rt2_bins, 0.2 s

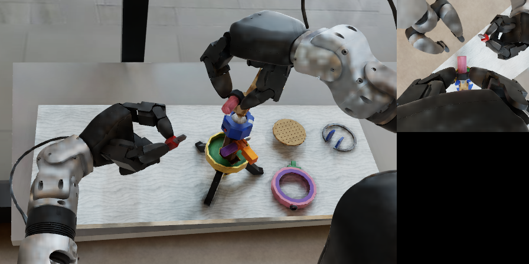R 302 47 295, -25 18 -95, 62 79 -1, 18, tips -19 86 122, -17 112 114, -53 60 56. L 282 129 218, -48 -83 26, 87 -47 12, 10, tips 1 73 125, 0 90 128, 42 40 58. Camera -135 202 780, 61 -16 -78, -8 -99 14

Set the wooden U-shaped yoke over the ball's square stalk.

0 128 128 128 128 128 128 184 128 128 128 128 128 128 128 128 128 128 128 128 128 128 128 255 128 128 128 128 128 128 128 128 128
